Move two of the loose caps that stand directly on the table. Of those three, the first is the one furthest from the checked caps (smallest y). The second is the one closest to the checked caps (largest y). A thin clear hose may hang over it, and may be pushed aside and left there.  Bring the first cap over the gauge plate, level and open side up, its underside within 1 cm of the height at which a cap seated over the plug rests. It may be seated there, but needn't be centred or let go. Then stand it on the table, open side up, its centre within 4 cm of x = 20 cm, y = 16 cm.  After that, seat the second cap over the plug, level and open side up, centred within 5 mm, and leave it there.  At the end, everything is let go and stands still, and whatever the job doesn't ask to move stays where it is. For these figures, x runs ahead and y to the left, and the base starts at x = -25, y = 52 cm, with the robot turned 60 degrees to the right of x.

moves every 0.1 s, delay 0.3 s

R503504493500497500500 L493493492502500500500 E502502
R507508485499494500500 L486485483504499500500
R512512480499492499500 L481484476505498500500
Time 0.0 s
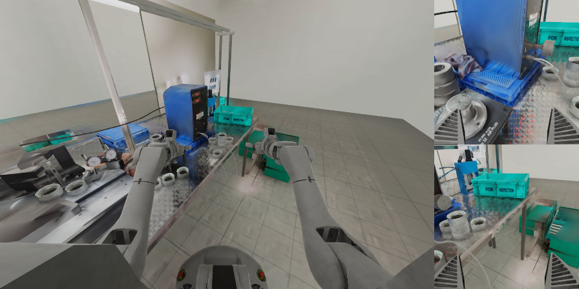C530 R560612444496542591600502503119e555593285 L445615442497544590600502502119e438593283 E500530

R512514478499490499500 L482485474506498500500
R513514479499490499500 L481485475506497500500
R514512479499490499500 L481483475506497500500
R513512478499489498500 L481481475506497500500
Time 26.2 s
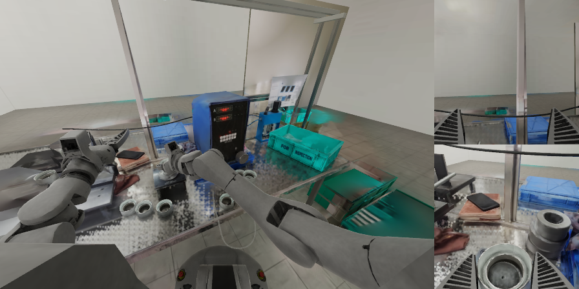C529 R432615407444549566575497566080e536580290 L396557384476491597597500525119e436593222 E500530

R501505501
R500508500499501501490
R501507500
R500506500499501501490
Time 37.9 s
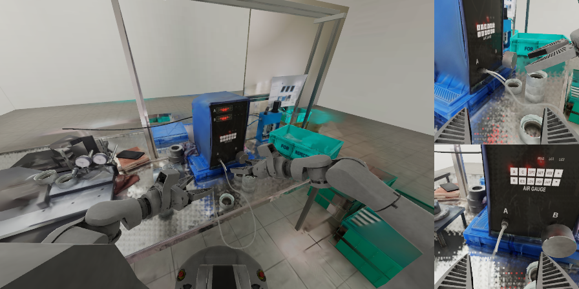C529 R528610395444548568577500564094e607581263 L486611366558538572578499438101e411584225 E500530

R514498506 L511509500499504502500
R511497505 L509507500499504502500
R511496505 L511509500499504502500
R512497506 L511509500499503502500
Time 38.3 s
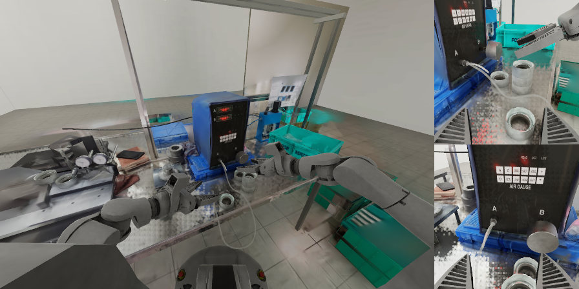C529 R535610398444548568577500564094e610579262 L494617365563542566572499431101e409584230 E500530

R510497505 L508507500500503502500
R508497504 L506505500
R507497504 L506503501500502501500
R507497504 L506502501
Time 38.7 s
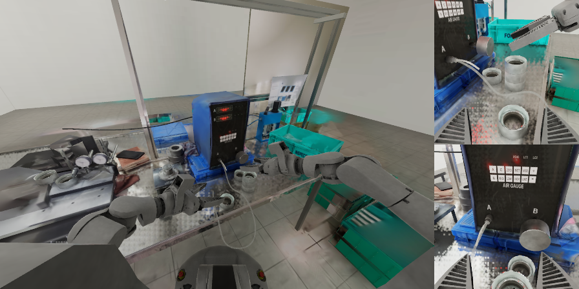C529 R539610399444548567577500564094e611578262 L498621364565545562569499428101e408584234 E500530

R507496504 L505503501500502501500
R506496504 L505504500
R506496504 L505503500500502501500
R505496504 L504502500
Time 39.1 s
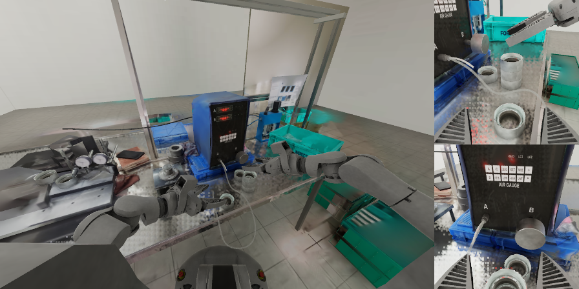C529 R541610400444548567577500564094e611577263 L501622363566546559567499426101e408585236 E500530

R503496503 L501500501
R501496502
R501495502
R501496502
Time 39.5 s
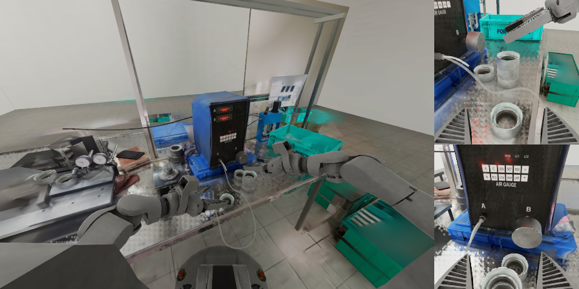C529 R543610400444548567577500564094e612577263 L502623363567546558566499425101e408585237 E500530

R501496502
R501496502
R500496502
R500496502
R500497502
R500497502
R500497502
R500497501
R500497501
R500498501
R500498501
R500498501
R500498501
R500498501
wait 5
L505508505
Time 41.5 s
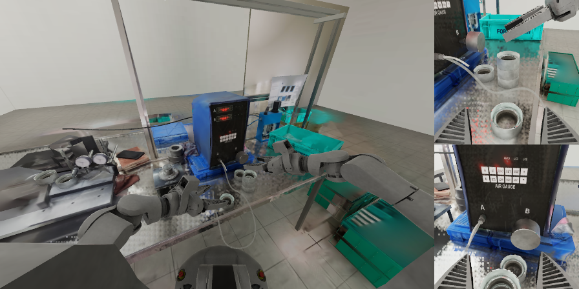C529 R543609400444548568577500564094e612577263 L502624363567546558566500425101e408585239 E500530

L511517510
L514522516
L514523518
L508513513
L507511512
L509513511
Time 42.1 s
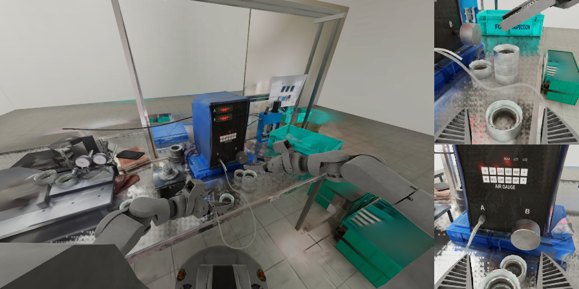C529 R543609400444548568577500564094e612577263 L507633367567547558565499424101e411587242 E500530

L509513511
L507510510
L505508509
L504506508
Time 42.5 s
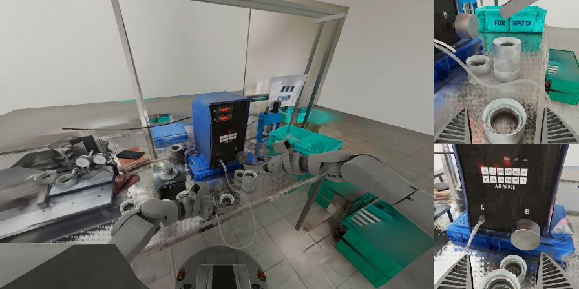C529 R543609400444548568577500564094e612577263 L511638370567547558565500424101e413589246 E500530

L503505506
L502503505
L502503505
L503504505
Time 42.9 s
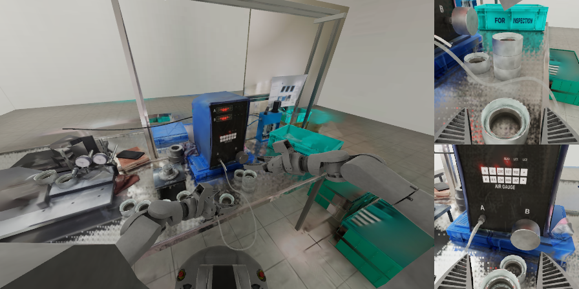C529 R543609400444548568577500563094e612577263 L513641373567547558566500424101e415590249 E500530

L503504505
L502504504
L500502503
L499500502
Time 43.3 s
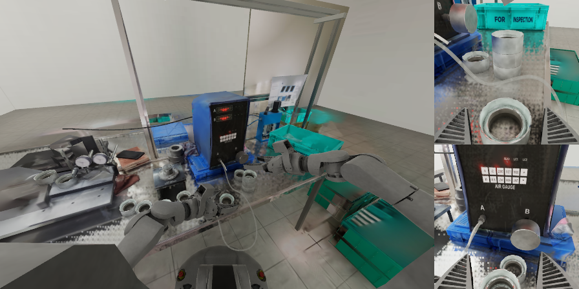C529 R543609400444548568577500563094e612577263 L515643374567546558566500424101e416591250 E500530

L499499502
L499499502
L500499502
hold
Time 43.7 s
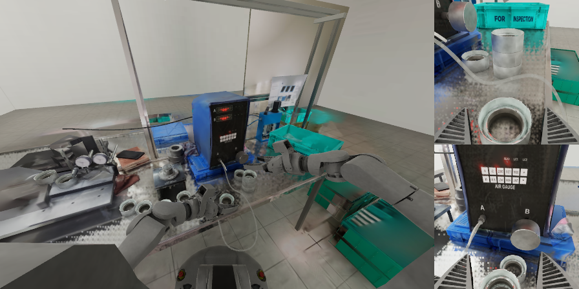C529 R543609400444548568577500563094e612577263 L515644374567546558566500425101e417591250 E500530

hold
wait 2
L500501500500500500460
L500500500500500500460
L500500499500500500473
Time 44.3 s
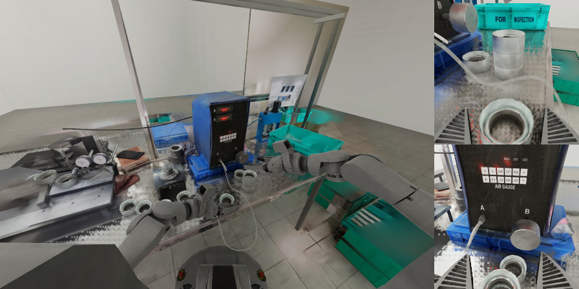C529 R543609400444548568577500563094e612577263 L515644375567546558566500425092e417591250 E500530

L500500499500500500479
L500500499500500500479
L500500499500500500479
L499493498
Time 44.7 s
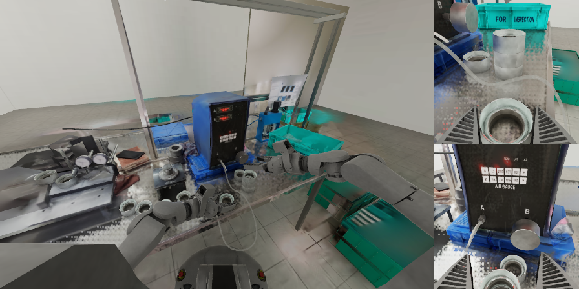C529 R543609400444548568577500563094e612577263 L515644375567546558566500425077e417591250 E500530

L497486497
L493473494
L493462491
L487455491500498499490
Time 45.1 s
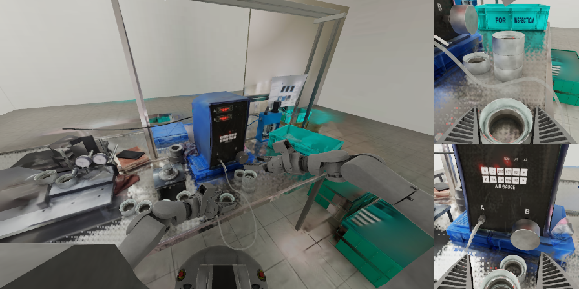C529 R543609400444548568577500563094e612577263 L514641375566546559566501425077e416590249 E500530

L479453492500496499490
L474465496500494498490
L473477500501492498490
L472483501501491498490
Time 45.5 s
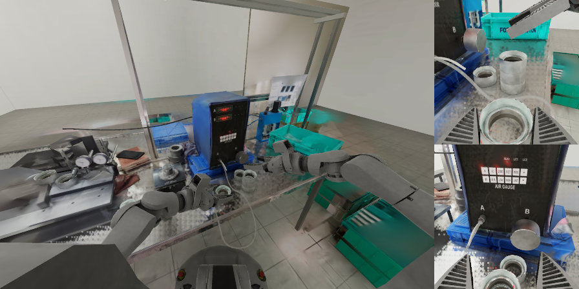C529 R543609400444548568577500563094e612577263 L506622373563545563570501428077e414589245 E500530

L471484502501491497490
L470486503501490497490
L470486503501490497490
L484491500500495498490
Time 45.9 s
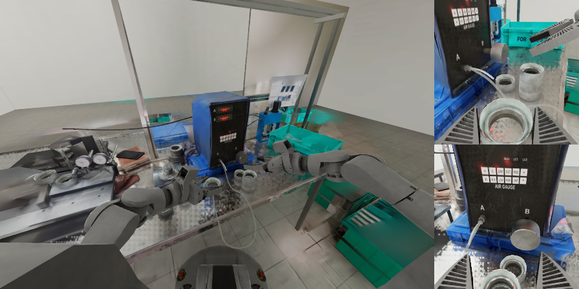C529 R543609400444548568577500563094e612577263 L494615375557543571578501437077e414589238 E500530

L482493503500495499490
L474490507501492499490
L468487509502490498490
L483492503501495498490
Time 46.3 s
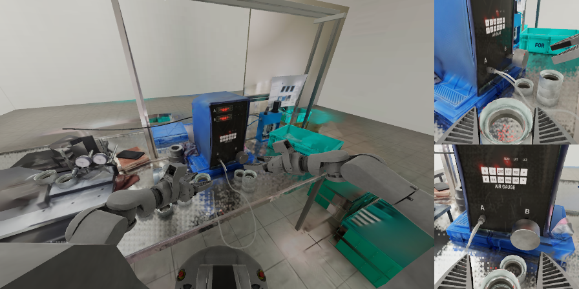C529 R543609400444548568577500563094e612577263 L484611377550541577584501445077e416589233 E500530

L482494505500496499490
L475492510500494500490
L469490514501492500490
L482492509501495499490
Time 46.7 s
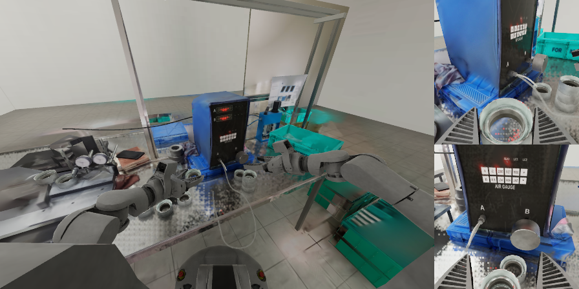C529 R543609400444548568577500563094e612577263 L474608380542539582589501454077e418589231 E500530

L482495510500496500490
L475495515500495500490
L468494519500494500490
L482496512500497500490
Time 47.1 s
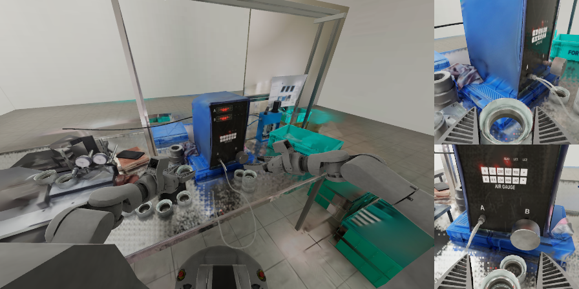C529 R543609400444548568577500563094e612577263 L464605384535539585592502462077e418590232 E500530

L483497513499497500490
L477499517499496501490
L472498521499495501490
L472498520499496501490
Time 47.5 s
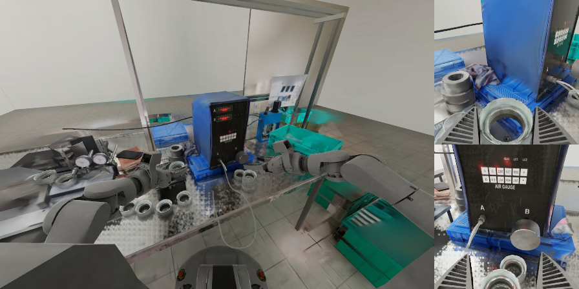C529 R543609400444548568577500563094e612577263 L453604391528540587595502469077e418591238 E500530

L474498519499496501490
L480498516499497501490
L489498509
L490499509
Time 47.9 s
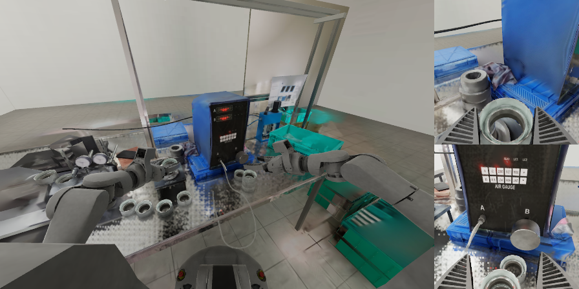C529 R543609400444548568577500563094e612577263 L443605398522542588597504475077e416591244 E500530

L490501509499499501490
L491500510499498501490
L492500508
L495501506
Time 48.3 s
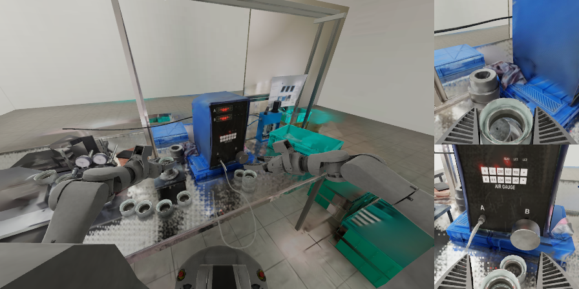C529 R543609400444548568577500563094e612577263 L438605402519543588597504477077e415590248 E500530

L498502505
L500501505
L501501506500500500490
L502502506
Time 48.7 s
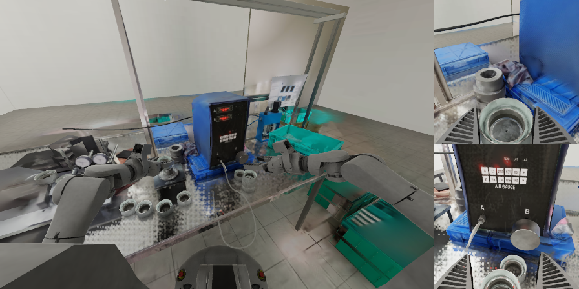C529 R543609400444548568577500563094e612577263 L436607404518544588597505478077e415590250 E500530

L501501505
L501500503
L501498502
L501497501
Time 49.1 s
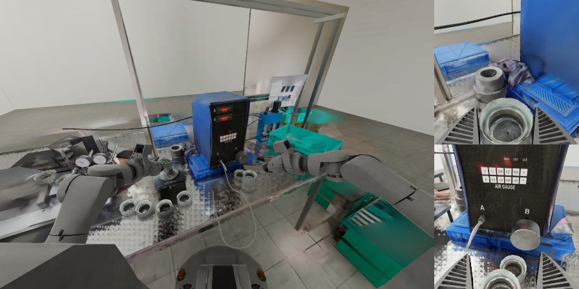C529 R543609400444548568577500563094e612577263 L436608405518545588597504478077e415590251 E500530

L501497501
L501498501
L501498501
L501498501
L501498501
L501498501
L501498501
hold
L501500503499500500490
L501501505
L501503506
L500502504499500499490
